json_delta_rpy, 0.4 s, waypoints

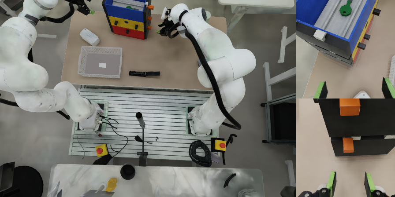R 554 -69 118, 19 71 -68, 97 -26 1, 46. L 556 331 301, 19 -56 -81, -95 -30 -2, 82. Camera -173 -29 1164, 22 1 -98, 4 -100 0

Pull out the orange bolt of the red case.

{"right": {"position": {"x": 14.9, "y": 19.4, "z": 0.4}, "rotation": {"roll": 2.9, "pitch": -0.3, "yaw": 4.9}, "grip": 0.49}, "left": {"position": {"x": 35.0, "y": 17.1, "z": 19.0}, "rotation": {"roll": -2.1, "pitch": 0.3, "yaw": -10.1}}}
